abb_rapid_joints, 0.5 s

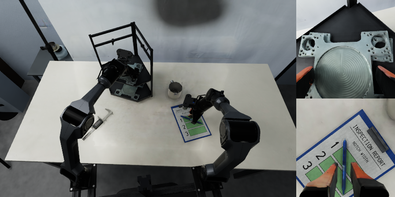R joints -9 101 -55 21 49 -86, 313 -252 69, 8 26 -96, 93 -37 -2, 23. L joints -31 117 -108 21 55 -21, 517 107 195, 60 -3 -80, -22 -97 -12, 98. Camera -102 -38 920, 52 2 -86, 2 -100 -2
T_ROB_R: MoveAbsJ [-8.9,101.3,-55.5,20.6,48.5,-86.1], vmax, fine, tool0;
T_ROB_R: g_MoveTo 23.4;
T_ROB_L: MoveAbsJ [-31.0,117.3,-108.3,21.1,54.7,-21.3], vmax, fine, tool0;
T_ROB_L: g_MoveTo 98.5;

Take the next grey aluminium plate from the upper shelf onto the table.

T_ROB_R: g_MoveTo 23.9;
T_ROB_L: MoveAbsJ [-26.8,115.6,-105.0,12.1,50.0,-16.7], vmax, fine, tool0;
T_ROB_L: g_MoveTo 99.8;
